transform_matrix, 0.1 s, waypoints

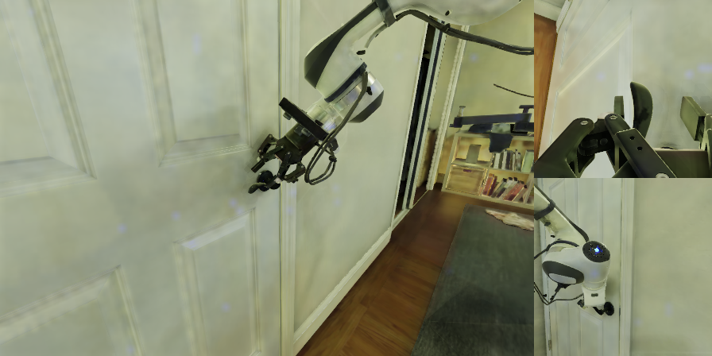R 788 125 171, 44 61 -66, 85 -4 53, 55. Camera 415 517 343, 64 -70 -31, -75 -67 -3
matrix: -0.296 0.847 0.442 0.788 0.792 -0.041 0.609 0.125 0.534 0.531 -0.658 0.171; gripper: 0.055

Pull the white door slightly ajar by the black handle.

matrix: -0.292 0.842 0.454 0.794 0.787 -0.058 0.614 0.131 0.543 0.536 -0.646 0.145
